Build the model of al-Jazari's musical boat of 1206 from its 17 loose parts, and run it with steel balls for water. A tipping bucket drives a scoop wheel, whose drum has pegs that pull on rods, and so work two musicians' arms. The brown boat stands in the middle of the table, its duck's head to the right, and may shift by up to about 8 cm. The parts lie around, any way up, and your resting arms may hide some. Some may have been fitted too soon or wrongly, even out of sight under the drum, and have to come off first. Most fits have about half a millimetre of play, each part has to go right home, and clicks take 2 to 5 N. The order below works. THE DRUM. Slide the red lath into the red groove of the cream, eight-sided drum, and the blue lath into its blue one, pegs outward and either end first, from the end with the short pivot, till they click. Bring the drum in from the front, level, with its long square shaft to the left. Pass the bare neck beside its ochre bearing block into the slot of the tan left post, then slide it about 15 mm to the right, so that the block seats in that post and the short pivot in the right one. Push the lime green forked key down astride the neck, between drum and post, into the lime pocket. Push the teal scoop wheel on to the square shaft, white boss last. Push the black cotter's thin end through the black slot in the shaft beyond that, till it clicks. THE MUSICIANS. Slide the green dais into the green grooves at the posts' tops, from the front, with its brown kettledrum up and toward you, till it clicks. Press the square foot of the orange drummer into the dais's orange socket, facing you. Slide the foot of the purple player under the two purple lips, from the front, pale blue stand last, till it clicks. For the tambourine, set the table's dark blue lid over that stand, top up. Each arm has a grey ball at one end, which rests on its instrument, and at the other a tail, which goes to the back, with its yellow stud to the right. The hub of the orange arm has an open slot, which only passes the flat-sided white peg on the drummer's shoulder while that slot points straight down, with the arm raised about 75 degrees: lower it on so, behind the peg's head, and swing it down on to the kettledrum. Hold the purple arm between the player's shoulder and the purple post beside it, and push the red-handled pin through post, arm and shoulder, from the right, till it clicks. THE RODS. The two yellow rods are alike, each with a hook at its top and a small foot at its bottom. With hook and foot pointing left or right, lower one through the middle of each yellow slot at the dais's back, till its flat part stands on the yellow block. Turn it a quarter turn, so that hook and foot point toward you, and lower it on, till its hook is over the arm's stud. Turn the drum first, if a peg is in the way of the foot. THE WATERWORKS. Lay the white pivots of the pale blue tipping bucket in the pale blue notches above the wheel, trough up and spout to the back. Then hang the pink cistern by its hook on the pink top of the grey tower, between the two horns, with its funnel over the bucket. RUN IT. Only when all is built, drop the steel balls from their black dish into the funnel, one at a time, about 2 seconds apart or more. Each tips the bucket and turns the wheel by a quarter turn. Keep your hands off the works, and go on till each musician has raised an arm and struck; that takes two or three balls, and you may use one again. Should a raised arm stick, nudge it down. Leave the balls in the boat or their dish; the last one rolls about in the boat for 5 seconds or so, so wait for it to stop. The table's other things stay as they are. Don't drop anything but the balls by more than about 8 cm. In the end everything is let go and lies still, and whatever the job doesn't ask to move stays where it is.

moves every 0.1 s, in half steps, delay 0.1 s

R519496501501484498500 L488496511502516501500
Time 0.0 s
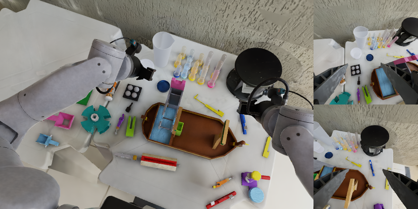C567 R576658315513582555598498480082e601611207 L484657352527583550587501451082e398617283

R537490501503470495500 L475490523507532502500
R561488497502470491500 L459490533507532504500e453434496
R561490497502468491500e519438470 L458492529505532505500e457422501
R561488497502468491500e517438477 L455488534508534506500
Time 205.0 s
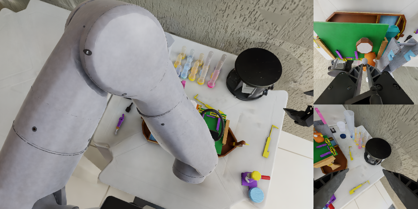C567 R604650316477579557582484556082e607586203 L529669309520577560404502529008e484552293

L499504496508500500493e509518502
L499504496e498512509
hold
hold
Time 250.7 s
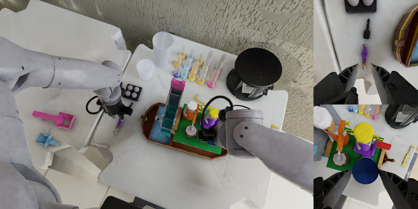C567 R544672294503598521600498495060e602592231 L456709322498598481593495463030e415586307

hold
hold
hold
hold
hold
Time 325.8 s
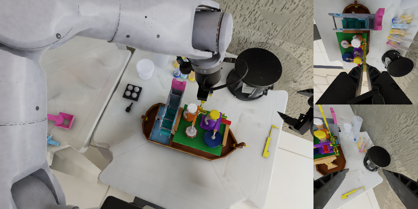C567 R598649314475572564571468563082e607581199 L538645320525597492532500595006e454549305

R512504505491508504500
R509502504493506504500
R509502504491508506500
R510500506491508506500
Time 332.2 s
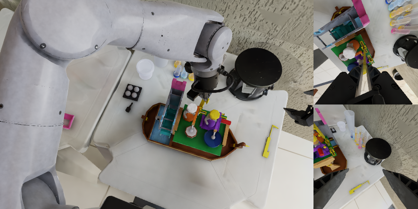C567 R604650316476579557581484556082e607581205 L538657319518597481572500569006e462556306

L498504499501520502495
L498504501501520502495
L499504496500520500495
L498504499500520500495
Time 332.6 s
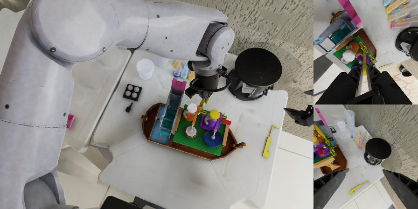C567 R604650316476579557581484556082e607581205 L538658319515597479582500557006e464557306

L498504499498520501495
L498504501500520500495
L498504501501520502495
L498502499501522502495
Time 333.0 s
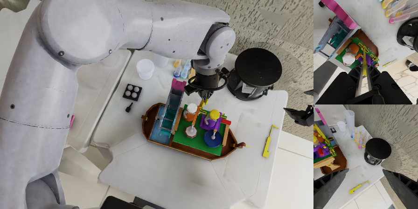C567 R604650316476579557581484556082e607581205 L537658319511597477590500544006e466558306

L499504498500522500495
L498504499500520500495
L498504499500520500495
L498504501500520500495
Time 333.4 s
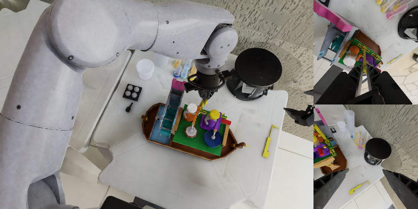C567 R604650316476579557581484556082e607581205 L537659319508597475596500529006e469560305

L498504501501520502495
L498504499501520502495
L499502498500520500495
L498502501498522501495
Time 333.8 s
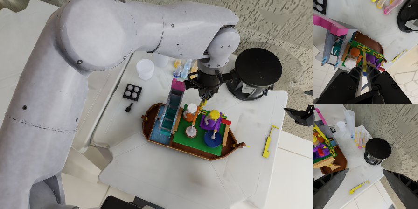C567 R604650316476579557581484556082e607581205 L536659319503597475599500514006e471561305

L498502501498522501495
L500504500500520500495
L499504498500520500495
L499502498500520500495
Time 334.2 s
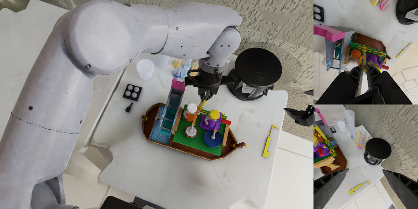C567 R604650316476579557581484556082e607581205 L535660319499596474600500498006e473563305

L499502498500520500495
L500502500500522500495
L500502500500522500495e516504492
L502502499500518500495
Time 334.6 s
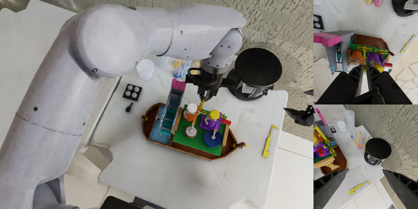C567 R604650316476579557581484556082e607581205 L535660319495596474598500482006e475564304

L501502502502516501495
L501502502502514499495
L498502499500512500495
L500502500498508501495
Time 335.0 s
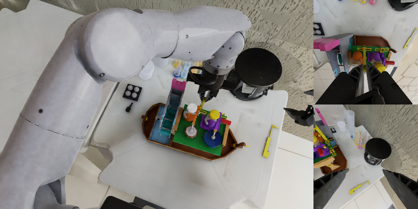C567 R604650316476579557581484556082e607581205 L535660319492597475596500471006e477565303

hold
hold
hold
hold
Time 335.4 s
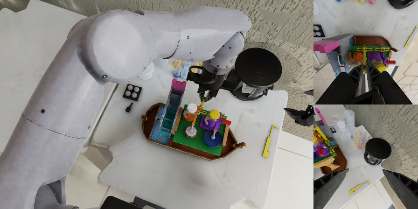C567 R604650316476579557581484556082e607581205 L535661319491596475595501469006e477566303

hold
L499504498
L499508498
L499510496
L499510496502502499495
L498508499
Le495508503
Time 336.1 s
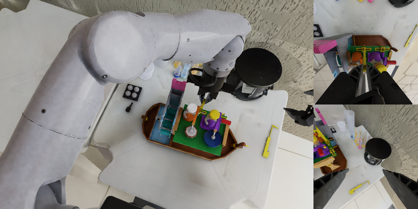C567 R604650316476579557581484556082e607581205 L535662318491597475595500468006e477566303

hold
hold
hold
L499504502
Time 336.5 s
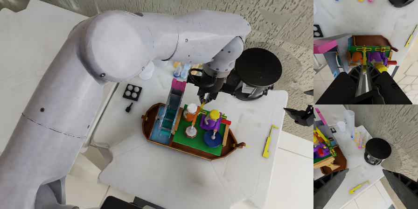C567 R604650316476579557581484556082e607581205 L535663318491597476595500467006e477567303

L499506502
L501508502
L501510502
L500510500
L500510500
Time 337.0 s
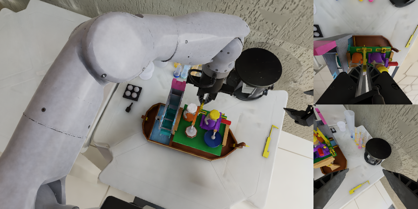C567 R604650316476579557581484556082e607581205 L535664318491597476595500468006e477568304

L500512500e497516505
L500512500e495518505
L502508499
L500508500
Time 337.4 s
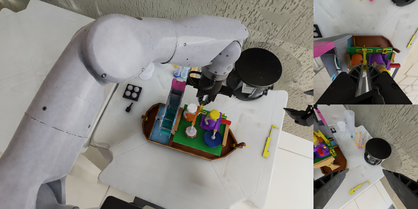C567 R604650316476579557581484556082e607581205 L534666318491597476595501467006e477570304

L500506500
hold
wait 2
L500500500500498500514
L500500500500500500509
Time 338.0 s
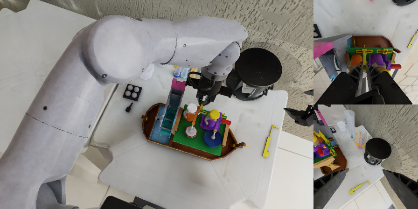C567 R604650316476579557581484556082e607581205 L534667318491597476595501468006e476571304

L500500500500500500505
hold
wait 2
L503480505
L504462509
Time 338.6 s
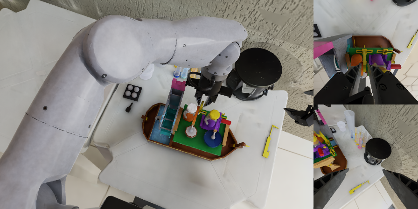C567 R604650316476579557581484556082e607581205 L534667318491597476595501468014e476570304

L508450514
L506450515
R500526484499512502500 L504460515499488496500
R500550467499524502500 L502470514496476493500
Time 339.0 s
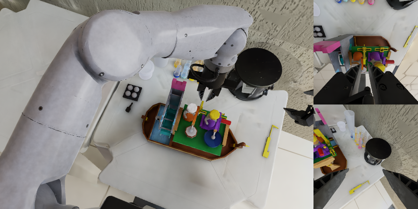C567 R604651316477579558582484555082e607581204 L535658320492596475595500470014e476567304

R497556457497524503500 L497478513497478495500
R494556452497522503460 L497482511495478495540
R495556450497524503460 L496484509495476495540
R494560446497524505471 L493484512495476495540
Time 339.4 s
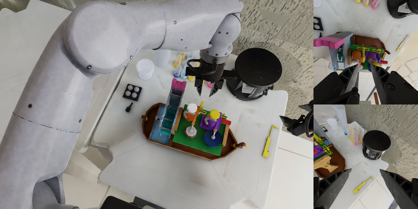C567 R604661309487579560591485540059e607583198 L535654322500596471599496486038e471565306

R494558446499522504490 L494486510495476495535
R494560444499522504500 L492488510495474497522
R494560444499524504500 L490490511493474498509e482484501
R494538462499514502500 L492494508496486499500e493486498
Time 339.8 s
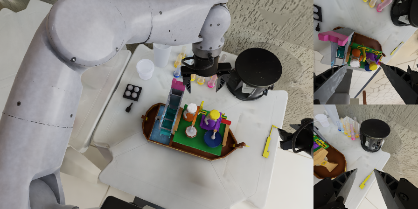C567 R603672300495578562596487523040e605584191 L534652324509594467600492505081e466564307

R492538463499514502500 L487496514498486501500
R496544460503522503500 L490492511496478499500
R489560443499524504500 L487492512494474500500
R492562444499524504500 L486492510491474498500
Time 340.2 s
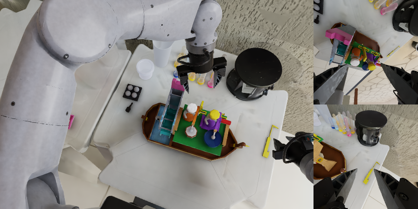C567 R603680292503578563599489510040e605585188 L533651325514593465598492519082e463562308

R493562448502524506500 L486494510491474498500
R494558454501522504500 L487494512492476500500
R491560459503524505500 L486494510492474502500
R492566463505528505500 L482494511490470503500
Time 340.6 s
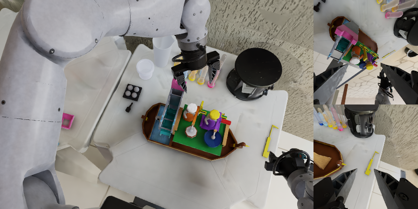C567 R603690284512577563599491493040e605586188 L531650327521590462594493535082e458562309

R493556467501520504500 L486494508492478500500
R494556479502520506500 L486494508492474500500
R505564488507530504500 L483494506488466501500
R506574500507532504500 L478492510486464504500
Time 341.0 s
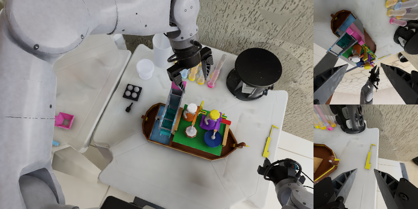C567 R604702279523573564595496471040e606591196 L528649328529587461583497555082e452561310

R506572515508530506500 L480492509486464504500e471488499
R500540516505516503500e492542533 L481492507486466502500
R493516506e495520503 L477494506485466504500
R497506497 L479492506483464505500
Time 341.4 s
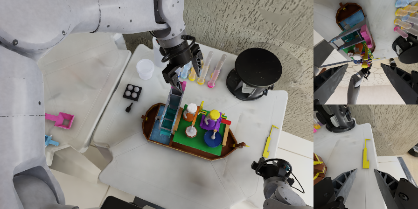C567 R605712281532571563589500455040e605599206 L524647329537584460566506575082e445559310

R503502495 L481492505485464504500
L481492505485466504500
L480490503483466505500
L480492503483466505500
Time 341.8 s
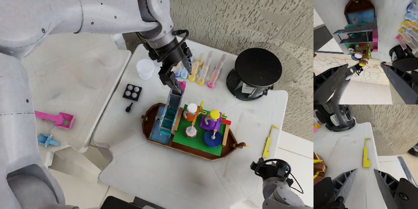C567 R605713281532571563589500455040e605600206 L521646330545580460544518588082e438559309

L480492503483466505500
L480492503483466506500
L480490501483466506500
L482490501483466505500
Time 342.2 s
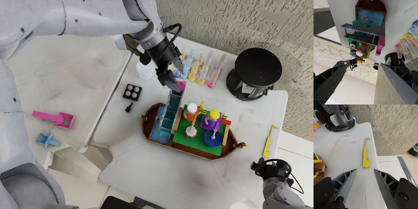C567 R605713281532571563589500455040e605600206 L517644330552577463520532593082e431558308

L480492501483466505500
L480492501481468505500
L482492501481468505500
L482492503481466505500
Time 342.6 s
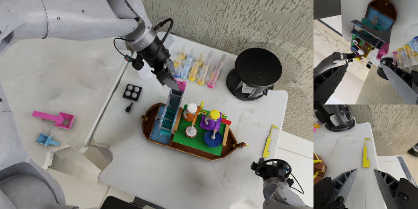C567 R605713281532571563589500455040e605600206 L514643330558574465499543590082e425558306

L480492501481468505500
L480492503481468505500
L480492503481468505500
L480494503480468503500
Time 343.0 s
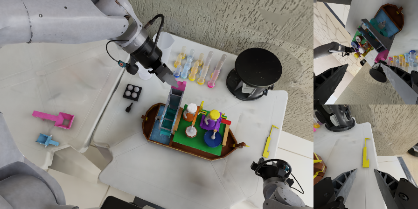C567 R605713281532571563589500455040e605600206 L511641331563571470473557578082e417558304

L480494503480468503500
L480496503479468506500
L481494505479468506500e484484486
L479496506481468505500e486482485
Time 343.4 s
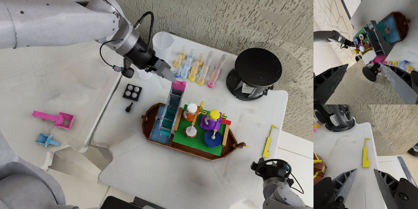C567 R605713281532571563589500455040e605600206 L507640332568569475454567559082e412558301

L477498506481468505500
L479498506478470504500
L479498507478470504500
L478498510481468505500
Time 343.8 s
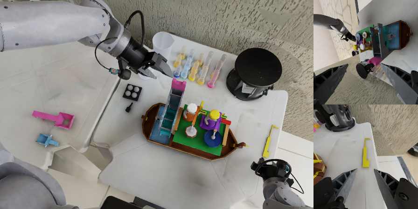C567 R605713281532571563589500455040e605600206 L503639333571567481441573536082e409556298

L478498510481468505500
L479500514480468503500
L477502514480468503500
L475504517478468504500
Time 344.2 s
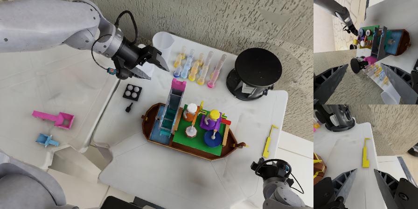C567 R605713281532571563589500455040e605600206 L499639336573567488434574509082e406553295

L475502517478468504500e502482491
L474504519480468503500
L474506519480470503500
L474508521480468503500
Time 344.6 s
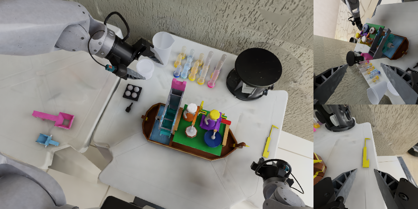C567 R605713281532571563589500455040e605600206 L495640339575566494434572481082e406551293

L474508525480468503500
L473508524480468503500
L472508526480468503500
L472508526480468503500
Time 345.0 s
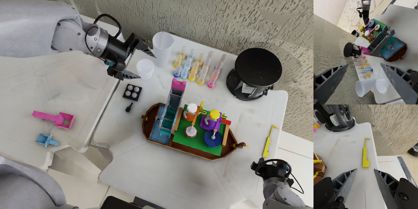C567 R605713281532571563589500455040e605600206 L490641344574567501441566454082e406550293

L471510530480468503500
L471512530480468503500
L469514533480468503500
L469516531480468503500
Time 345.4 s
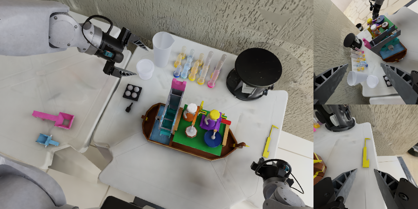C567 R605713281532571563589500455040e605600206 L485643349572569508454557432082e406549292

L469516531480466503500e492510500
L469516531480466501500e492512500
L471512532481468499500
L469514533482468501500
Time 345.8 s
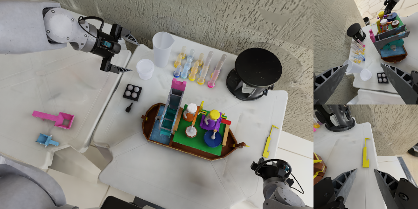C567 R605713281532571563589500455040e605600206 L479646355569571514470546417082e405550293

L467514531480466503500
L469514531480466503500
L473512530484468500500
L482508517490482501500
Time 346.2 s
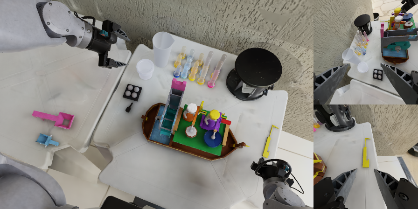C567 R605713281532571563589500455040e605600206 L473649362564574521495532405082e405552294

L485506512490484501500
L484504517490480501500
L484504517490482503500
L488502511492486502500
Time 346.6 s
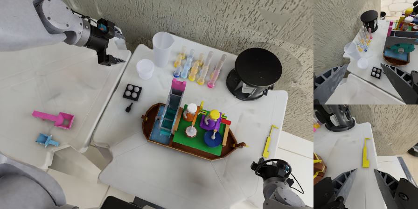C567 R605713281532571563589500455040e605600206 L469650366560576524508524403082e405552294

L492502508494488502500e493506498
L491500506494488500500e493506498
L491500506494488500500
L490502509494488502500
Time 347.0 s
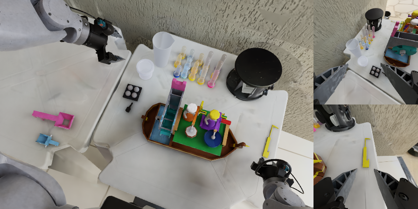C567 R605713281532571563589500455040e605600206 L467650367558578525516519403082e405553294

L490500509496488501500
L492500508496490501500
L495498503498494501500
hold
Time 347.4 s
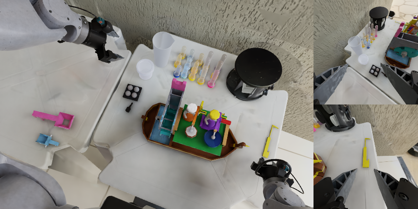C567 R605713281532571563589500455040e605600206 L466651368556579527523516404082e405553294

hold
hold
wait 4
R505512511
R510522522
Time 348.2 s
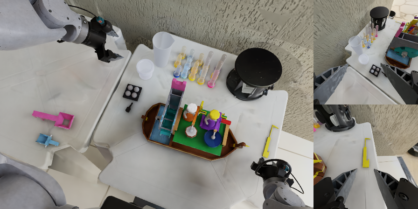C567 R606713281532571562589500455040e605600206 L466650369555579527524517404082e405553294

R508524525502498499500
R502514516
R501514510
R501514512
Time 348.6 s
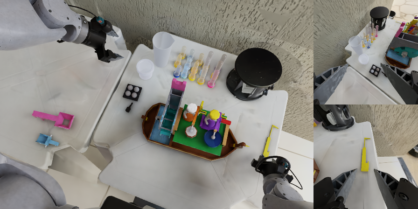C567 R608716284532571563589499455040e604603209 L466650369555579527524517404082e405553294

R502512514
R500508508
R500506506
R500508508
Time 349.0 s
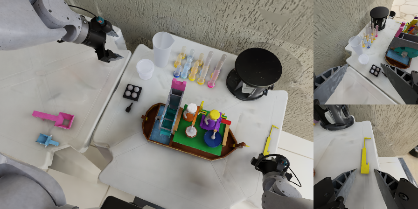C567 R608718286532571563589499455040e603604211 L465650369555579527524517404082e405553294

R501510510
R498510509
R500510508
R500506506
